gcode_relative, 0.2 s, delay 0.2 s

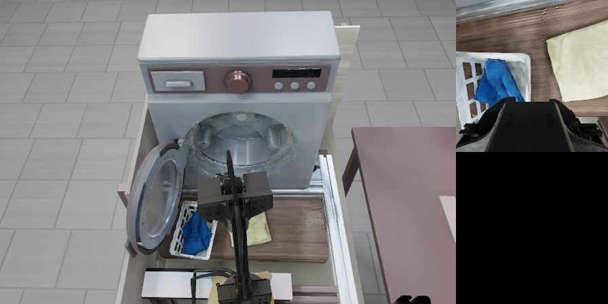R 212 65 87, 3 20 -98, -13 -97 -20, 30. Camera -201 -3 927, 59 5 -80, 3 -100 -4

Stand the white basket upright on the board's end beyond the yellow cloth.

G91 G1 X-1.7 Y0.4 Z-1.2 A-0.3 B0.2 C-0.2 S30.0
